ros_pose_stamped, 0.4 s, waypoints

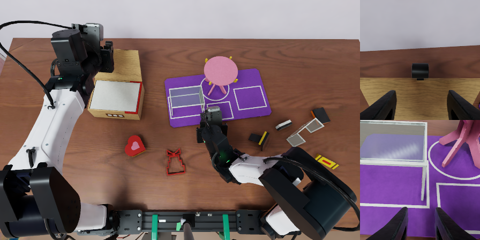R 347 -66 68, 87 13 -47, 16 -99 1, 25. L 500 266 251, 85 -7 -52, -8 -100 -1, 45. Camera 67 36 793, 35 -1 -94, 0 -100 1
right_pose: {position: {x: 0.3466, y: -0.0655, z: 0.0683}, orientation: {x: -0.856, y: -0.069, z: -0.511, w: 0.037}}
right_gripper: {position: 0.0247}
left_pose: {position: {x: 0.5004, y: 0.2664, z: 0.2508}, orientation: {x: 0.871, y: -0.037, z: 0.490, w: 0.018}}
left_gripper: {position: 0.0452}

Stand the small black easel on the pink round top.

right_pose: {position: {x: 0.3273, y: -0.1166, z: 0.0689}, orientation: {x: -0.922, y: -0.198, z: -0.333, w: -0.005}}
right_gripper: {position: 0.0601}
left_pose: {position: {x: 0.5005, y: 0.2663, z: 0.2508}, orientation: {x: 0.871, y: -0.037, z: 0.490, w: 0.018}}
left_gripper: {position: 0.0460}
